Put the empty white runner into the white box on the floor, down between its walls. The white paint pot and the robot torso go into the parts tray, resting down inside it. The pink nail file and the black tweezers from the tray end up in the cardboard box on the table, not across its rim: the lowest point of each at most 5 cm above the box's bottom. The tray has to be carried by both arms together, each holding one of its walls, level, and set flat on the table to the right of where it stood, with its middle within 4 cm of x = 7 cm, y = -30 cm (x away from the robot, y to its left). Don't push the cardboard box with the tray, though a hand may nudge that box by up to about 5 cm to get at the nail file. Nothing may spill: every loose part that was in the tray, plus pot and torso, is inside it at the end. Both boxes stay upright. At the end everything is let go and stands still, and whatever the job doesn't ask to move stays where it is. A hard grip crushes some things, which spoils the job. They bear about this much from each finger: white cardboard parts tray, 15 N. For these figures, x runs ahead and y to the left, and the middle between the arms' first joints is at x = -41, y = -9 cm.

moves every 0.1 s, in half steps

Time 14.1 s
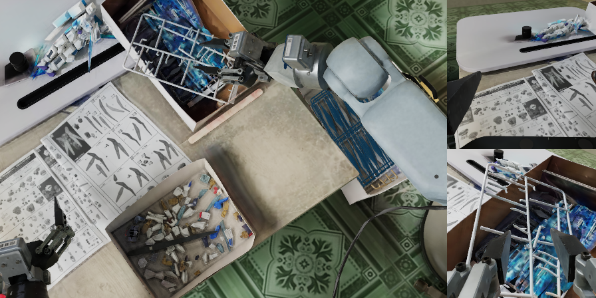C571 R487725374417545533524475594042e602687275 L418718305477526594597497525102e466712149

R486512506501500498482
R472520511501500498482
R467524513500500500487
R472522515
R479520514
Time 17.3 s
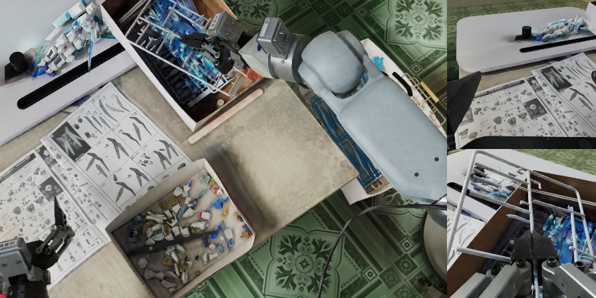C571 R480717379421544543541485590004e596690275 L418718305477526594597497525102e466712149

R553446502497522510497
R558476500497522505497
R560488501497520505497
R564498501499518506497
R573510505498520504497
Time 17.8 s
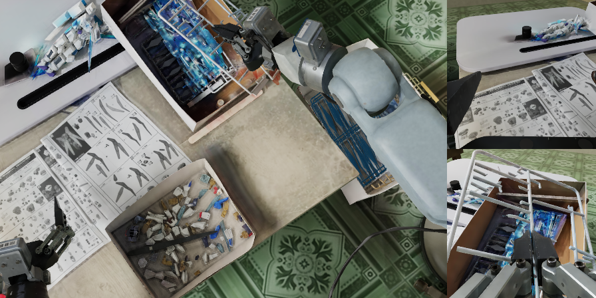C571 R497712381428540557558490581004e605693265 L418718305477526594597497525102e466712149

R546508502499512502497
R546506502501512503497e531496478
R562506506500516504497e537496469
R575514506498518504497
R544506502499512502497
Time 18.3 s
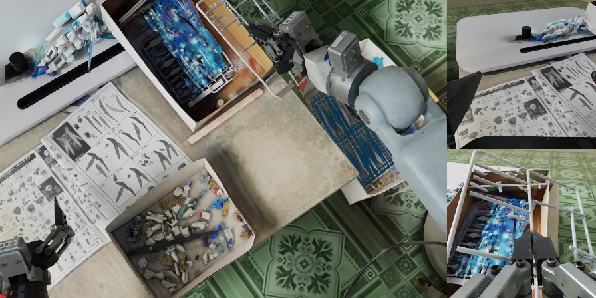C571 R511714383435539565568492573004e612694258 L418718305477526594597497525102e466712149

R547506501499512502497
R561506503500516504497
R577512507500520504497
R546508502501512503497e525492481
R546506502499512502497e524490483
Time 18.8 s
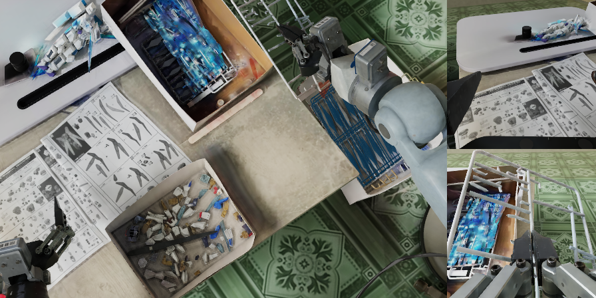C571 R525715384443537573577494563004e617694251 L418718305477526594597497525102e466712149

R560510505498516504497
R573514505498520504497
R546508502499514502497
R542506501500512504497
R556508503499516506497e517496475
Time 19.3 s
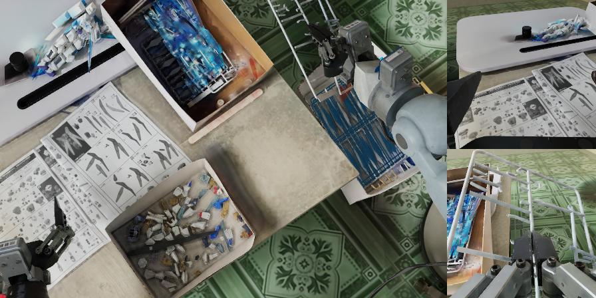C571 R539717386452536580586498552004e620694245 L418718305477526594597497525102e466712149

R575514506498520504497e519496471
R547508503499512502497
R546510502500514504497
R559516502500518504497
R571522501497522505497
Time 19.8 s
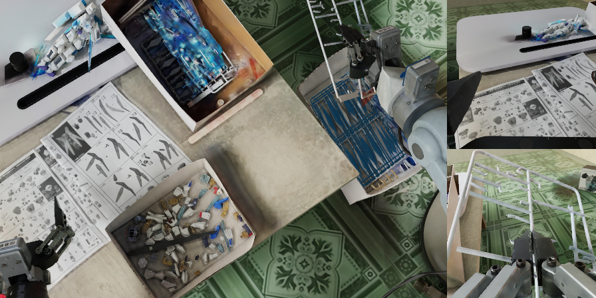C571 R555720387464535587592500538004e621695239 L418718305477526594597497525102e466712149

R547514501498514504497
R541524498498514504497
R552536499498520504497
R560548496497524505497
R550556494492508489497
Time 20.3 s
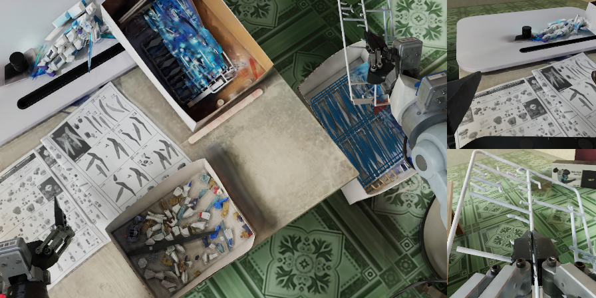C571 R568727387477536590597503524004e620697234 L418718305477526594597497525102e466712149

R543566490484494474497
R529540496489494481497
R515544492488492483497
R512564488485490477497
R514550494489492481497
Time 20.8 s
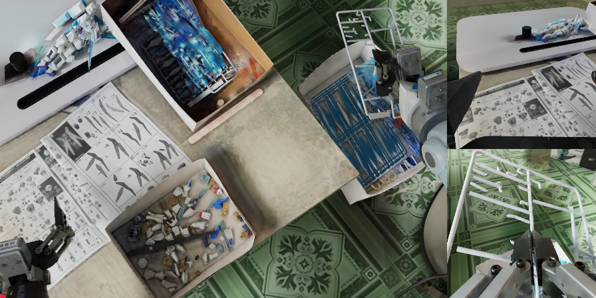C571 R574740385479550584594488531004e625692237 L418718305477526594597497525102e466712149

R507552490488492483497e515478523
R506564487486492478497e514476529
R505562489488492479497
R502564487487492480497
R504570488486490478497
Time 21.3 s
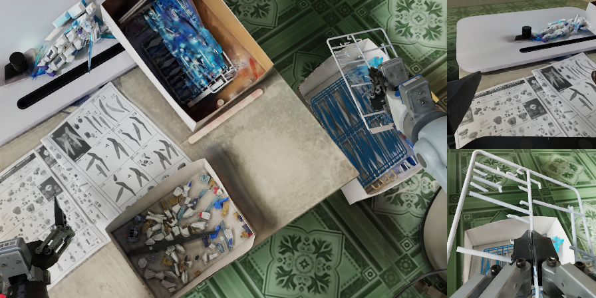C571 R575756382483563576588475540004e627688243 L418718305477526594597497525102e466712149

R504564488487492480497
R505564489487492480497
R503568490486490478497e492490538
R502564492487492480497e492490538
R504562496493496488497
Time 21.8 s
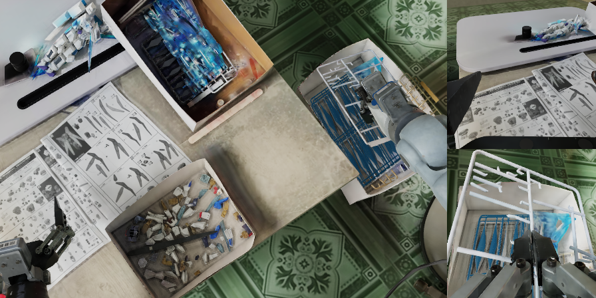C571 R576772379489573568580466550004e624687251 L418718305477526594597497525102e466712149

R506568496496498494497
R502580492
R501552494499500497497
R502548496
R501550503
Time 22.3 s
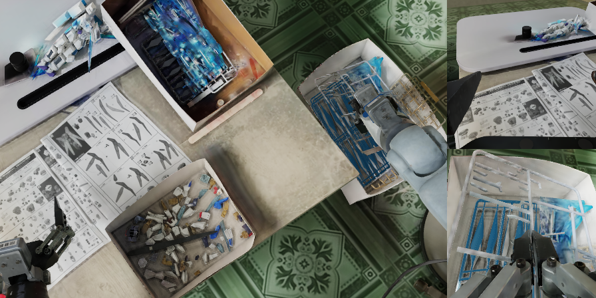C571 R576786379490573567578464550004e619691253 L418718305477526594597497525102e466712149

R500560496
R502550496
R501532498
R501526498
R498524499
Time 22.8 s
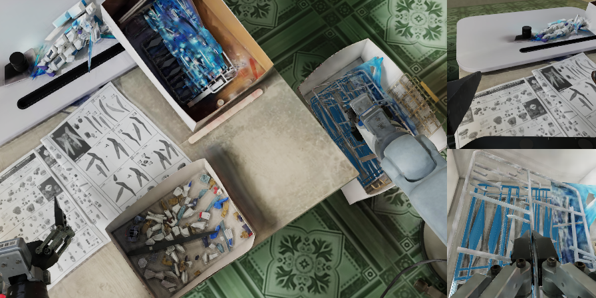C571 R577795379491573567579464550004e614694254 L418718305477526594597497525102e466712149

R496522498
R496520498
R497520496
R497520496
R497520496
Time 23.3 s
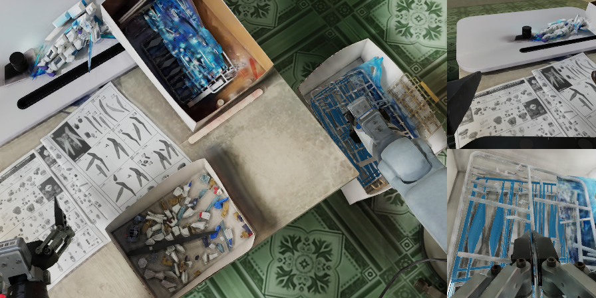C571 R577799379491573567579464550004e611696255 L418718305477526594597497525102e466712149

R496516498
R497510496
R497504496
R496504498
R496504498
R497504496
R496502498
hold
